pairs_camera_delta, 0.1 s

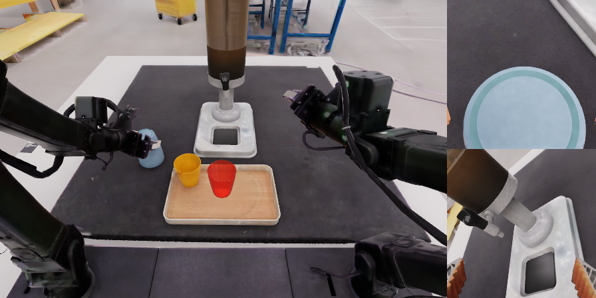R 174 -107 546, -30 -44 85, 73 46 50, 66. L -235 -32 692, 39 -8 92, 88 32 -35, 89. Camera 545, 0 -72 -69

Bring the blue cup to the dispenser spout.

R: position x=+0 y=+0 z=+0 rotation rx=+0.1 ry=+0.0 rz=+0.0 grip=-1 | L: position x=-1 y=-1 z=+0 rotation rx=+0.5 ry=+0.0 rz=+0.0 grip=+1
